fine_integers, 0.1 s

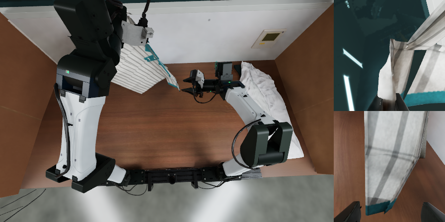R 416 -74 237, 26 90 -35, 96 -22 15, 50. L 460 156 569, 99 5 -12, -13 36 -93, 11. Camera 62 26 804, 37 -1 -93, -4 -100 -1
41626,-7395,23741,-16290,-14457,-12710,4955,46044,15608,56872,-10317,14307,-8509,1128

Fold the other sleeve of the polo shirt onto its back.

40243,-6255,23481,-16240,-13811,-12467,5020,46026,15588,56900,-10311,14302,-8520,0
